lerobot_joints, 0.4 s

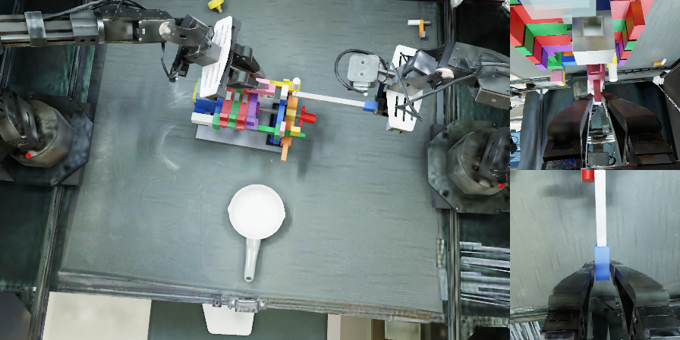R joints -20 -29 41 4 62 -14, 70 -226 175, 3 26 -97, 99 -10 1, 16. L joints 20 -1 23 -37 30 -128, 97 1 195, -8 -71 -70, 99 -11 0, 8. Camera -272 -11 1031, 23 1 -97, 7 -100 0
{"right_j1.pos": -19.9, "right_j2.pos": -28.7, "right_j3.pos": 40.9, "right_j4.pos": 4.2, "right_j5.pos": 62.5, "right_j6.pos": -14.5, "right_grip.pos": 25, "left_j1.pos": 20.3, "left_j2.pos": -1.0, "left_j3.pos": 23.0, "left_j4.pos": -37.1, "left_j5.pos": 30.3, "left_j6.pos": -127.8, "left_grip.pos": 12}

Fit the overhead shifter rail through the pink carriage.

{"right_j1.pos": -19.4, "right_j2.pos": -27.4, "right_j3.pos": 39.8, "right_j4.pos": 3.8, "right_j5.pos": 62.8, "right_j6.pos": -13.2, "right_grip.pos": 0, "left_j1.pos": 19.8, "left_j2.pos": 0.2, "left_j3.pos": 22.0, "left_j4.pos": -38.4, "left_j5.pos": 29.9, "left_j6.pos": -127.5, "left_grip.pos": 0}
